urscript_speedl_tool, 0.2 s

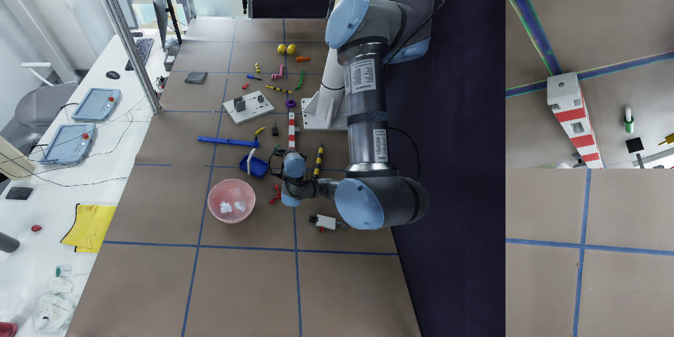R -69 817 1968, -3 100 -4, -4 4 100, 87. L 158 928 754, 6 65 76, -97 -13 18, 88. Camera 1016, -1 82 58, 100 2 0

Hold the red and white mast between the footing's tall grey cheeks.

speedl(in_tool([0.000, 0.000, 0.000, 0.00, 0.00, 0.00]), a=5) # right
rq_move(1) # right
speedl(in_tool([0.025, -0.023, -0.004, 0.02, -0.04, -0.19]), a=5) # left
rq_move(1) # left
